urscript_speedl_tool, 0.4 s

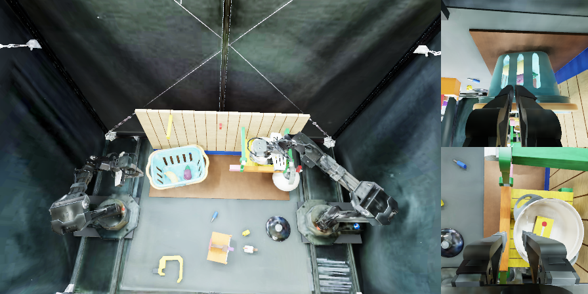R 215 969 416, -33 94 6, -1 -7 100, 21. L -341 1115 402, 76 65 2, -3 1 100, 0. Camera 1228, 2 90 44, 100 -2 0

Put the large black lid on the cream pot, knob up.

speedl(in_tool([0.000, 0.000, -0.002, 0.00, 0.00, 0.00]), a=5) # right
rq_move(56) # right
speedl(in_tool([0.000, 0.000, 0.000, 0.00, 0.00, 0.00]), a=5) # left
rq_move(255) # left
